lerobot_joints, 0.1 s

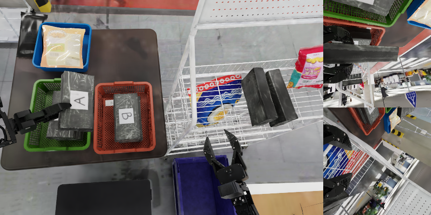R joints 66 -45 -27 -100 -14 -36 -4, 303 -476 178, 96 15 -22, 25 -79 56, 61. L joints -14 48 -41 -101 117 25 5, 436 48 110, 45 -79 -41, 1 -46 89, 47. Camera 171 -218 867, 32 -10 -94, -5 -99 9
{"right_j1.pos": 66.1, "right_j2.pos": -45.3, "right_j3.pos": -27.2, "right_j4.pos": -99.9, "right_j5.pos": -13.7, "right_j6.pos": -36.0, "right_j7.pos": -3.9, "right_grip.pos": 62, "left_j1.pos": -14.1, "left_j2.pos": 48.4, "left_j3.pos": -40.7, "left_j4.pos": -101.2, "left_j5.pos": 116.6, "left_j6.pos": 25.5, "left_j7.pos": 5.0, "left_grip.pos": 48}

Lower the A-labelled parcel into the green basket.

{"right_j1.pos": 65.9, "right_j2.pos": -47.1, "right_j3.pos": -27.4, "right_j4.pos": -95.4, "right_j5.pos": -20.7, "right_j6.pos": -37.6, "right_j7.pos": 0.3, "right_grip.pos": 61, "left_j1.pos": -15.1, "left_j2.pos": 49.1, "left_j3.pos": -40.7, "left_j4.pos": -98.8, "left_j5.pos": 115.9, "left_j6.pos": 27.4, "left_j7.pos": 3.2, "left_grip.pos": 4}
